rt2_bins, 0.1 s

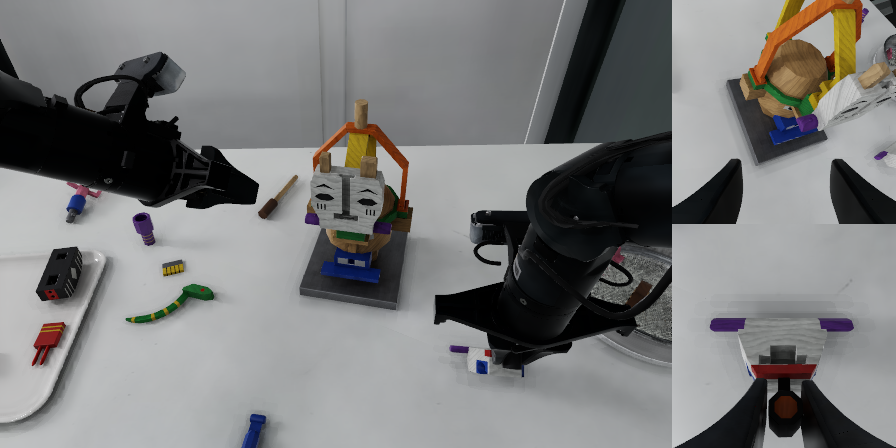R 267 -192 78, 16 -6 -99, -13 -99 4, 17. L 374 89 201, 47 -62 -63, -57 -76 33, 49. Camera -2 -21 470, 76 1 -65, 0 -100 -1

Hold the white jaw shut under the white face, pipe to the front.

0 128 128 126 128 128 128 255 128 128 128 128 128 128 127
